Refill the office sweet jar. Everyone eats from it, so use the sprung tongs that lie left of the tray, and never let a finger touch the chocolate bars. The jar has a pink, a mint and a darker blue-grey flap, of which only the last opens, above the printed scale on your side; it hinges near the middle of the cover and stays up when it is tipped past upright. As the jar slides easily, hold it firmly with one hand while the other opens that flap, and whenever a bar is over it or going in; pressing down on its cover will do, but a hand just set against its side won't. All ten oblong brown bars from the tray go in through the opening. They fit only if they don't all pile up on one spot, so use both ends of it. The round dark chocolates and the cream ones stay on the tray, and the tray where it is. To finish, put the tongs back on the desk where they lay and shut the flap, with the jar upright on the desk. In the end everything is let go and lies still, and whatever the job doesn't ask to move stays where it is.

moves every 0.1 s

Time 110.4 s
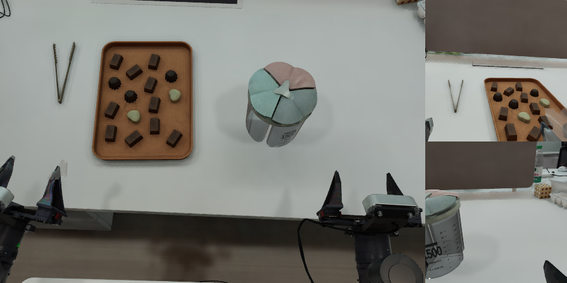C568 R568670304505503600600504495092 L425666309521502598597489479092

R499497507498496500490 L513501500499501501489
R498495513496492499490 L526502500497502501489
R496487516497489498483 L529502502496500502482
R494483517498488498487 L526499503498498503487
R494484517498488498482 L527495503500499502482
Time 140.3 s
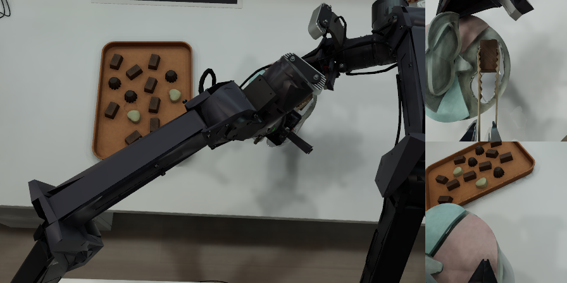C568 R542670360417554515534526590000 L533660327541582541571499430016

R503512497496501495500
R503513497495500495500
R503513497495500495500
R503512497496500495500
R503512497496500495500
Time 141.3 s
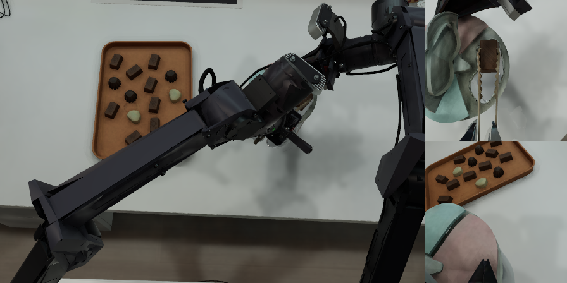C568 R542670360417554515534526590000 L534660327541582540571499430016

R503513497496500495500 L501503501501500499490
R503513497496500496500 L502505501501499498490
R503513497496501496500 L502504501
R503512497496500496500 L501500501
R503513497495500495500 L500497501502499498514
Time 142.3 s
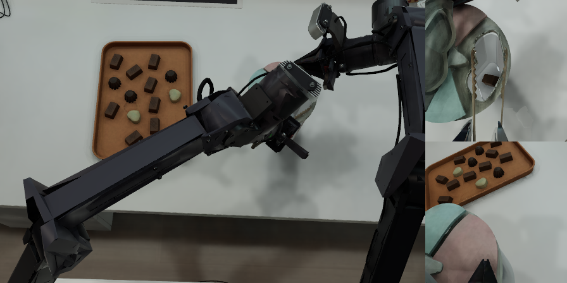C568 R542671360417554515534527590000 L532663326541581541571499430025

R503512497496500495500 L476479482501500499500
R503513497496500495500 L474486480500500500506
R503513497496500495500 L472495480
R503513497496501495500 L472498480
R503512497496501495500 L471497483500500500500
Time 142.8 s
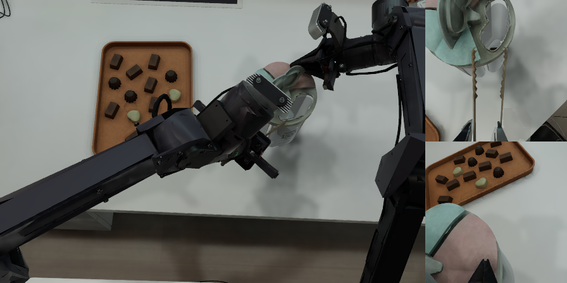C568 R542671360417554516534526590000 L518659316541582540570499429024

R503513497496500495500 L470498486
R503513497495500495500 L468503490500501500500
R503512497495500495500 L468505493500501501500
R503512497496500495500 L469508497499501501500
R503513497496500495500 L468510500
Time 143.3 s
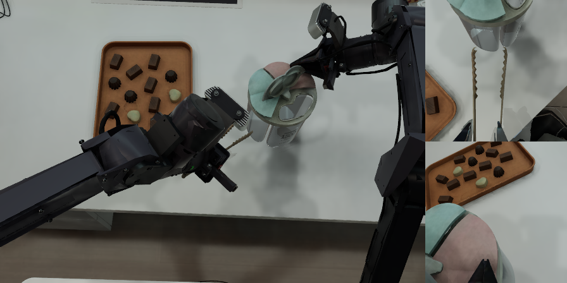C568 R542671360417554515534527590000 L502661312540583539571499429024

R503513497496500495500 L469512503499502501500
R503513497496500495500 L470513505
R503513497496500495500 L471514505499503501500
R503512497496500495500 L470514505499503501500
R503512497496501495500 L470513506499503501500
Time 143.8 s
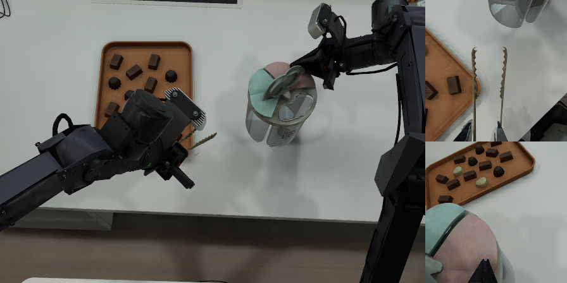C568 R542671360417554515534527590000 L488667315539584537570499428024

R503513497496501495500 L470514506499503501500
R503513497496500496500 L471514505499503501500
R503513497496500496500 L471514505499503501500
R503512497496500496500 L471514505499503501500
R503512497496500496500 L471515505499503501500
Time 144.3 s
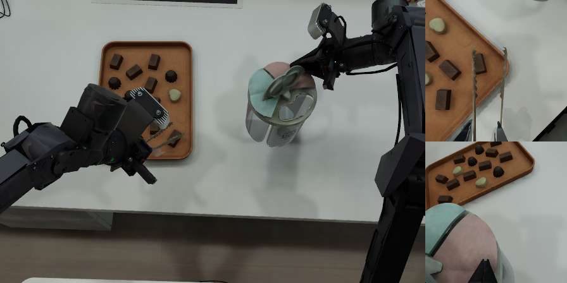C568 R542671360418554515534527590000 L471674319537586535569500427024

R503512497496500496500 L471515505499503501500
R503512497496501496500 L471514504499503501500
R503512497496501496500 L471514504499503501500
R503513497496501495500 L471515504499503501500
R503513497496500495500 L483509502499503501500
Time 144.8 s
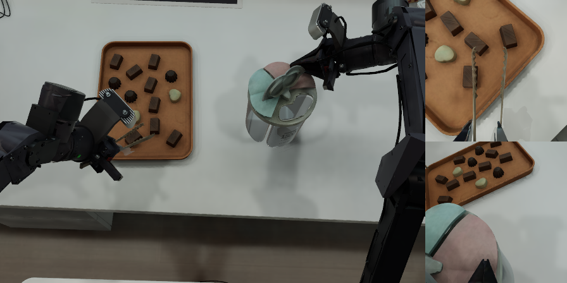C568 R542671360417554516534526590000 L456681322535588533568501427024

R503513497495500495500 L486508501499503500500
R503513497495500495500 L485510501499503500500
R503512497496500495500 L482512502
R503512497496500495500 L491508500
R503512497496500495500 L495508500
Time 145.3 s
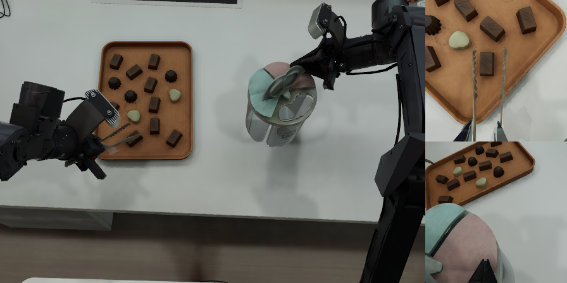C568 R542671360417554515534527590000 L449684324534588533567502426024

R503513497496501495500 L495509499498502499500
R503513497496501495500 L494510499
R503513497496500495500 L495508499
R503512497496500495500 L496508499
R503512497496500495500 L497507499
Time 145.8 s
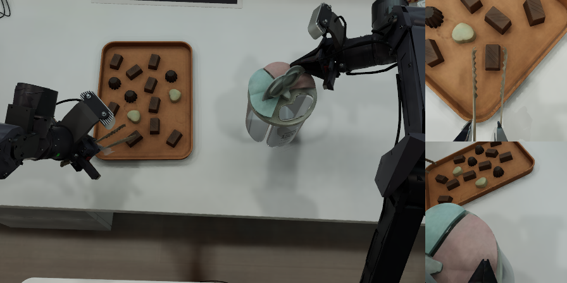C568 R542671360418554515534527590000 L446687324534588532566502425024

R503513497496500495500 L497507499499502500500
R503513497496500496500 L497507499
R503512497496501496500 L499505498
R503512497496501496500 L501503497
R503513497496500495500 L502502497
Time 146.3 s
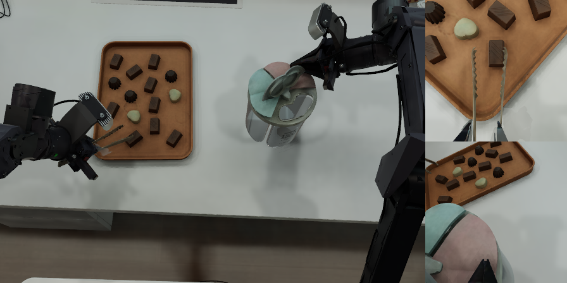C568 R542671360417554516534526590000 L444689325534589532566502425024

R503512497496500495500 L502503497
R503512497495500495500 L502503497
R503513497495501495500 L502502498
R503512497496501496500 L501501498
R503512497496500496500
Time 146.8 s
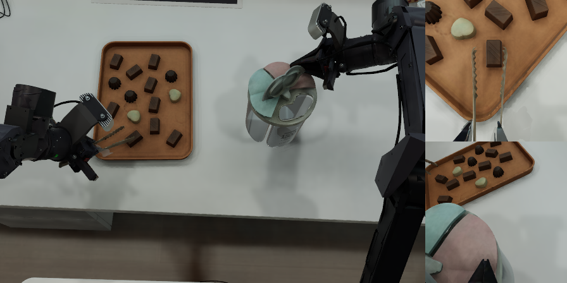C568 R542671360418554515534526590000 L445689324535588531565501424024

R503513497496500495500
R503512497496500495500
R503512497496500495500
R503513497496500495500
R503512497496501496500
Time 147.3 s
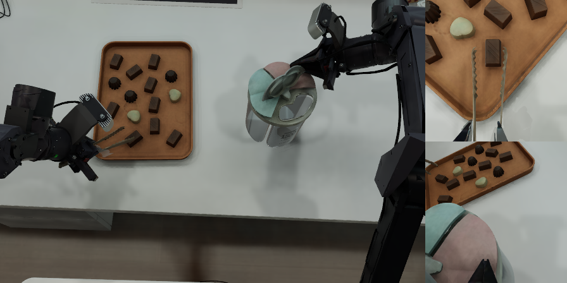C568 R542671360418554515534527590000 L445689324535589531565501424024

R503512497496501496500 L503509501
R503512497496500495500 L506517503499501500500
R503513497496500495500 L506518504
R503512497495500495500 L504515505
R503512497496501496500 L502508504501499500490
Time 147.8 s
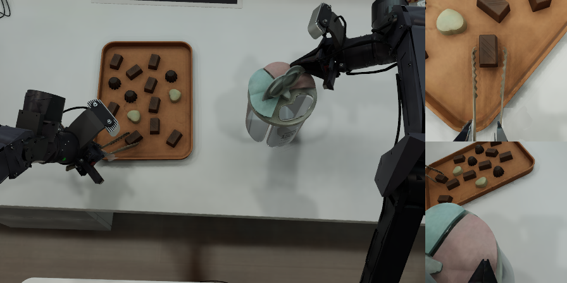C568 R542671360418555515534527590000 L446696324535589529564500423022

R503512497496501496500 L501502503
R503512497496500495500 L501499503501499500488
R503512497496500495500 L500499502501499500492
R503512497495501496500 L501483502501500500493
R503512497496501496500 L502468501501500500493
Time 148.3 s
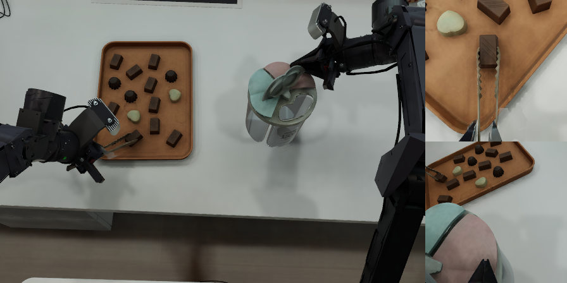C568 R542671360418554515534526590000 L446693325535589529564500423017

R503512497496500496500 L513462499501502500493
R503513497496500495500 L523467495500503500490
R503512497495500495500 L528477493500502500490
R503512497496501495500 L528482494500501500490
R503512497496501496500 L529483496500501499490
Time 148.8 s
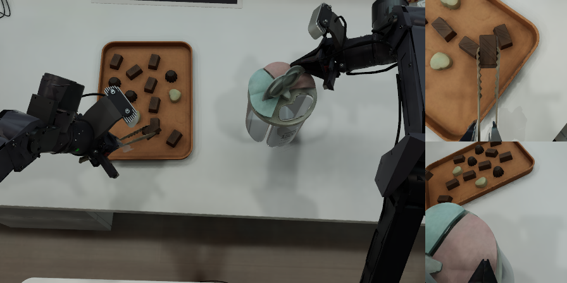C568 R542671360418554515534526590000 L459680323538588528559500420016

R503512497496500496500 L529483496501501499490
R503512497495500496500 L529484496501501500490
R503512497495500496500 L529484497500501500490
R503512497496501496500 L529484497500501500490
R502512497496501496500 L528485497501501500490
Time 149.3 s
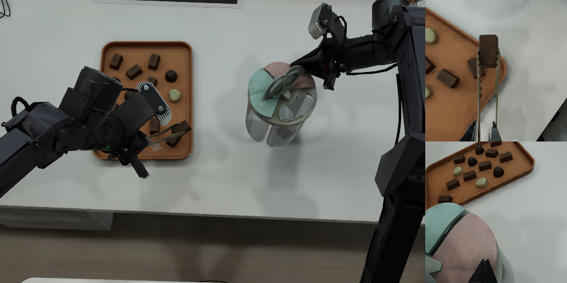C568 R542671360417554515534527590000 L474672320541587526555499417016

R502512497496500495500 L528484497501501499490
R503512497496500495500 L529484497501501499490
R503512497496500495500 L529483497501501500490
R502512497496501496500 L529484497501501500490
R503512497496501496500 L528484497501501500490
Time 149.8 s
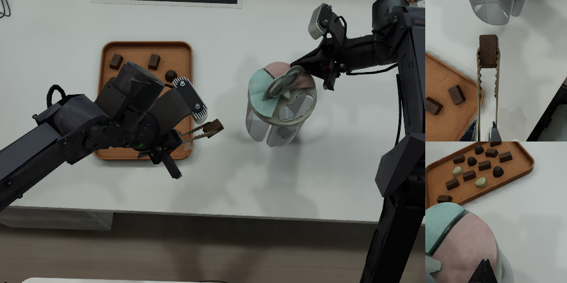C568 R542671360418554516534526590000 L489665318543586525551499414016

R503512497496500495500 L529484497501501500490
R502512497495500495500 L529484498501502499490
R502512497495500496500 L529484498
R502512497496500496500 L530486501501501500490
R502512497496500496500 L531488504501502500490
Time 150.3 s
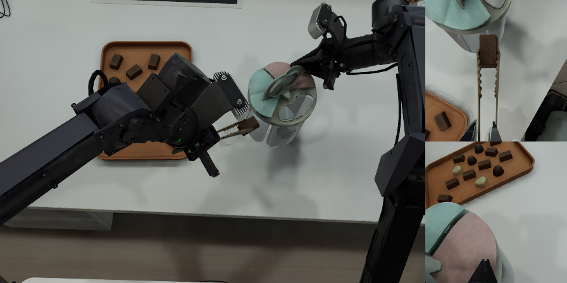C568 R542671360418555515534527590000 L505658317546586523547499412016

R502512497496500496500 L530492509
R502512497496500496500 L529494511501501500490
R502512497496500496500 L526498513501501500490
R502512497496500496500 L521499513501501500490
R502512497496500496500 L516500512
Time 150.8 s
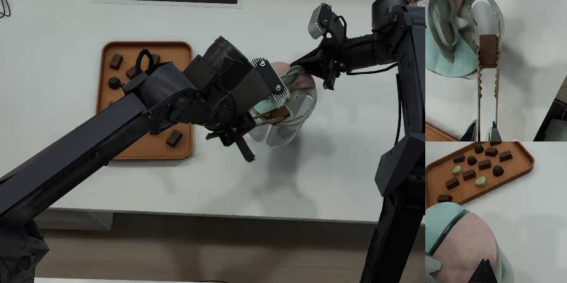C568 R542671360418555515534527590000 L517657322547585522545499411016

R502512497496500496500 L509499506
R502512497496501496500 L508499505501501499490
R502512497496500496500 L509498506
R503512497496500496500 L509498507
R502512497496500496500 L506499506
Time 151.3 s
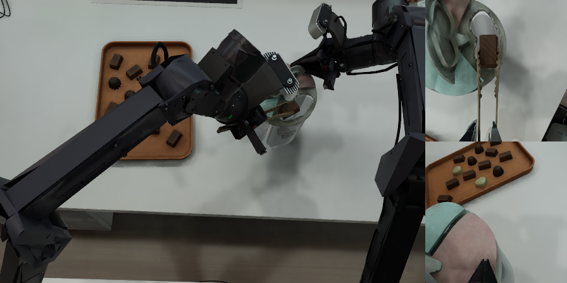C568 R542671360418555515534527590000 L522658325548585522544499410016

R502512497496500496500 L505499505
R502512497496500496500 L506499505501501500490
R502512497496500496500 L506499506
R502512497496500496500 L504499505
R502512497496500496500 L502498502
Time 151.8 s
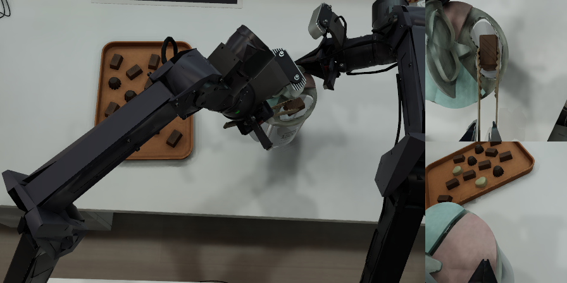C568 R542671360418555515534527590000 L525659327548585522543499410016

R502512497496500496500 L500497501
R502512497496500496500 L500497501
R502512497496500496500 L500497501
R502512497496500496500 L500497501
R502512497496500496500 L500498501
R502512497496500496500
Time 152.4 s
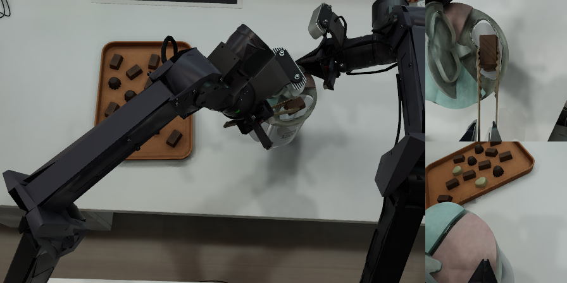C568 R542671360418555515534527590000 L525659328548585522543499410016

R502512497496500496500
R502512497496500496500
R502512497496500496500
R502512497496500496500
R502512497496500496500
R502512497496500496500
R502512497496500496500 L499502499
R502512497496500496500 L498505497
R502512497496500496500 L499506498
R502512497496500496500 L501505500
R502512497496500496500 L501503500501501499514
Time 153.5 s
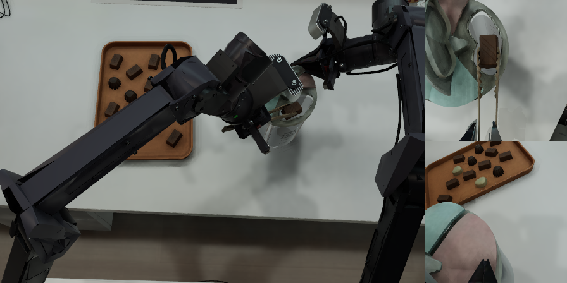C568 R542671360418555515534527590000 L524663327547585522543499410018

R502512497496500496500 L501500500501501499506
R502512497496500496500 L501497500
R502512497496500496500 L501497499501500499495
R502512497496500496500 L491489492500499500500
R502512497496500496500 L483480485500498500500
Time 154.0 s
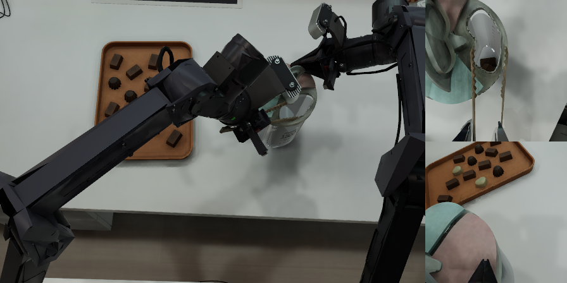C568 R542671360418555515534527590000 L522660326548585522543500410025

R502512497496500496500 L477483479500494500500
R502512497496500496500 L475492476499491500506
R502512497496500496500 L474501478498487500500
R502512497496500496500 L472503481498485500500
R502512497496500496500 L471507487499482500500
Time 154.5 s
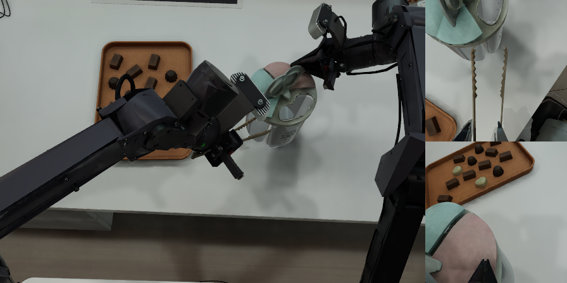C568 R542671360418555515534527590000 L510657315544586527554499416024

R502512497496500496500 L471511492499481500500
R502512497496500496500 L472516498499480500500
R502512497496500496500 L473518503498479500500
R502512497496500496500 L475519506498478500500
R502512497496500496500 L475520508499478500500
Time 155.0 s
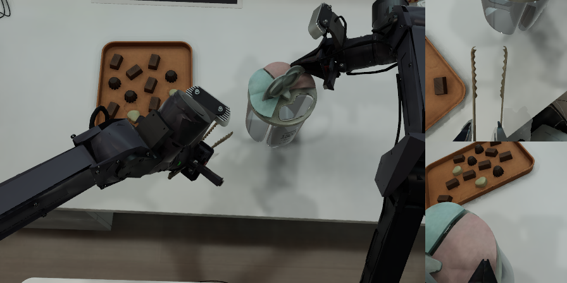C568 R542671360418555515534527590000 L495666314532587537579497438024

R502512497496500496500 L475520509499479500500
R502512497496500496500 L476520509499479500500
R502512497496500496500 L476520510499478500500
R502512497496500496500 L476520510499478500500
R502512497496500496500 L476520511499479501500
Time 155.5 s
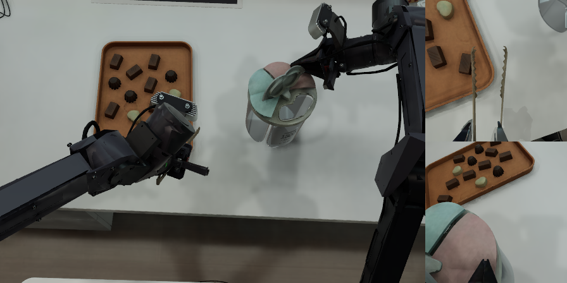C568 R542671360418555515534527590000 L485674317520588542593497463024

R502512497496500496500 L475521512499479501500
R502512497496500496500 L477520512500480501500
R502512497496500496500 L479519511500483501500
R502512497496500496500 L483516509500486501500
R502512497496500496500 L487514507500490502500
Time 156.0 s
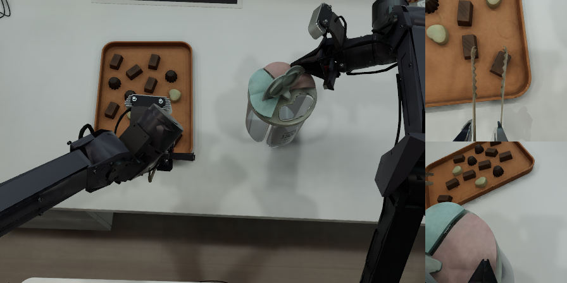C568 R542671360418555515534527590000 L475683322508589545599496491024

R502512497496500496500 L489513505500493502500
R502512497496500496500 L490512504500495502500
R502512497496500496500 L491510504500495502500
R502512497496500496500 L492509503500496502500
R502512497496500496500 L492509503500496502500
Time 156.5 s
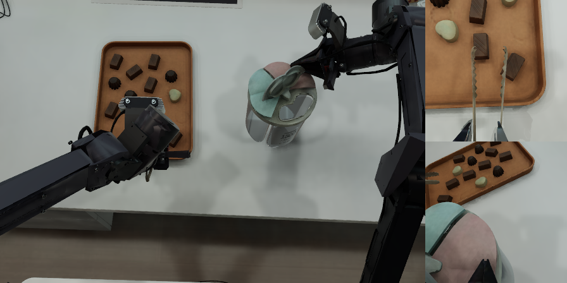C568 R542671360418555515534527590000 L472687323505589545600496496024

R502512497496500496500 L492509503500496502500
R502512497496500496500 L492509503500496502500
R502512497496500496500 L494507502500497502500
R502512497496500496500 L496504501
R502512497496500496500 L496503501
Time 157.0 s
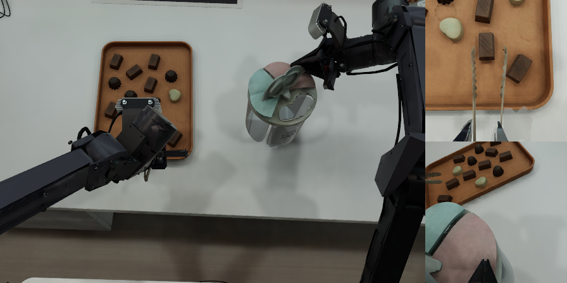C568 R542671360418555515534527590000 L471688324504589545600496499024

R502512497496500496500 L496503501
R502512497496500496500 L496503501
R502512497496500496500 L496503501
R502512497496500496500 L497503500
R502512497496500496500 L498502500
R502512497496500496500
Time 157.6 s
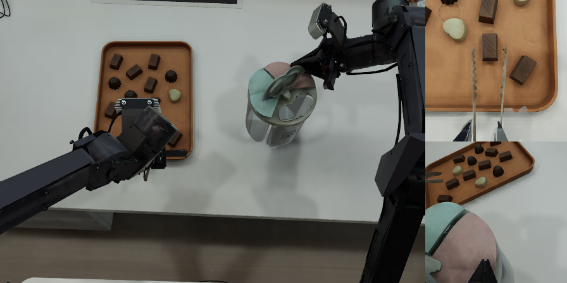C568 R542671360418555515534527590000 L470689324502589545600498500024

R502512497496500496500
R502512497496500496500
R502512497496500496500
R502512497496500496500
R502512497496500496500 L500506505
R502512497496500496500 L500511511
R502512497496500496500 L501512511
R502512497496500496500 L502512507
